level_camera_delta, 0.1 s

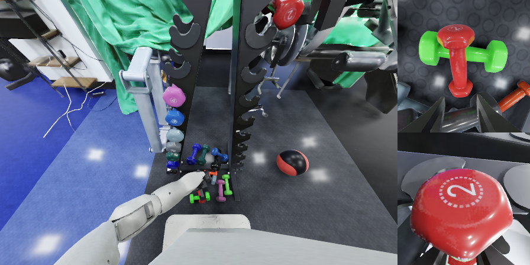R 188 70 413, -85 30 43, -33 -94 0, 29. L 8 1028 194, 1 99 -15, -96 -3 -27, 39. Base. Camera 1161, 0 82 57, 100 0 0

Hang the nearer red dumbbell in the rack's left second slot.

R489503503500501500471 L500500500500500500501 B500500500
